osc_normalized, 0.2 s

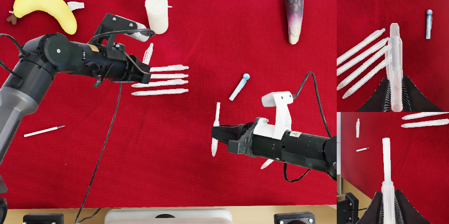R 248 -108 209, 20 79 -58, 12 -61 -78, 10. L 385 48 168, 3 -61 -79, -43 -72 54, 10. Camera 257 -10 853, 5 0 -100, -2 -100 -1

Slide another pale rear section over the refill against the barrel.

[0.000, 0.000, 0.000, 0.000, 0.000, 0.000, 1.00, -0.013, -0.171, 0.053, -0.092, 0.099, 0.057, 1.00]
